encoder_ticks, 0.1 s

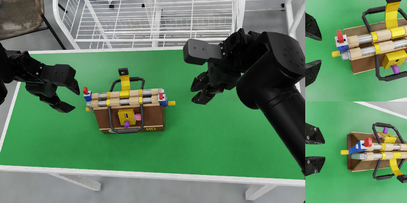R joints -51 -44 51 -88 -4 27 83, 507 -163 178, -6 51 -86, 99 11 -1, 23. L joints -95 53 -109 -106 26 38 -57, 486 203 166, 5 -19 -98, -99 13 -8, 42. Camera 157 -198 915, 40 19 -90, 10 -98 -16
1462,1547,2633,1051,2005,2352,2993,23,964,2646,812,847,2341,2486,1401,42

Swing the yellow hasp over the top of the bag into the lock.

1445,1524,2620,1040,1993,2353,3021,24,937,2638,797,844,2299,2447,1368,42
